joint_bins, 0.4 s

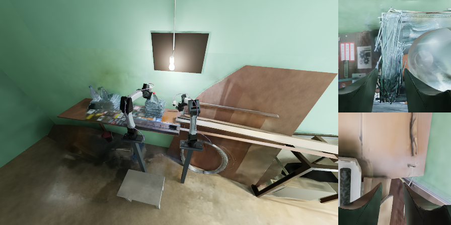R joints 16 108 83 -36 -24 -74, 432 -150 113, 32 52 -80, 93 0 37, 31. L joints -12 93 86 -32 -11 5, 447 251 245, 79 3 -61, -11 -97 -20, 40. Camera -632 -168 934, 77 11 -63, 14 -99 0

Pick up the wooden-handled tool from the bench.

138 153 155 130 139 129 88 128 128 128 128 128 128 113
